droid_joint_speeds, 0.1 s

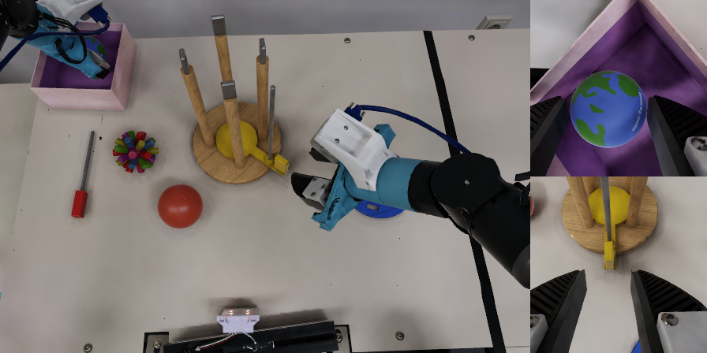R joints 11 82 -41 56 30 -84, 314 -111 99, 42 52 -74, 79 -62 1, 40. L joints -1 135 -118 0 53 47, 576 280 48, 42 0 -91, -66 -69 -30, 67. Camera 118 -34 622, 33 -2 -94, -4 -100 1

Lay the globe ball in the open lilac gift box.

[0.00, 0.00, 0.00, 0.00, 0.00, 0.00, 0.58, 0.00, -0.05, 0.08, 0.02, -0.05, 0.00, 0.27]
